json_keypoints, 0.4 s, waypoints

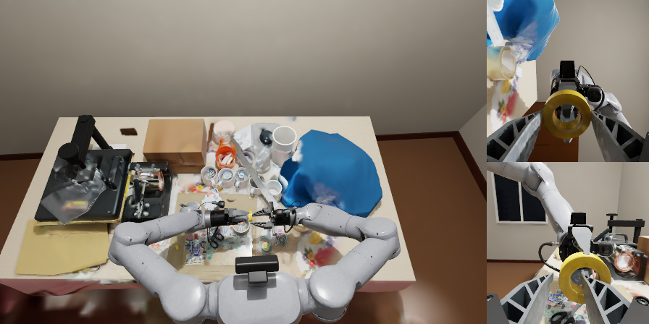R 325 -11 236, 0 100 0, 100 0 0, 27. L 336 5 235, 0 -100 0, 0 0 100, 49. Camera -90 34 1391, 52 -2 -86, -5 -100 -1
{"right": {"points": [324.3, -130.6, 236.0, 301.0, -10.5, 236.3, 348.2, -10.6, 236.3]}, "left": {"points": [335.9, 125.4, 235.3, 336.4, 5.5, 270.0, 336.3, 5.4, 200.8]}}

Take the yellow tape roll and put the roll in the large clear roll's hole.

{"right": {"points": [324.3, -129.0, 236.1, 314.0, -9.0, 236.5, 334.0, -9.0, 236.6]}, "left": {"points": [336.0, 125.4, 235.5, 336.4, 5.4, 249.9, 336.4, 5.4, 221.4]}}
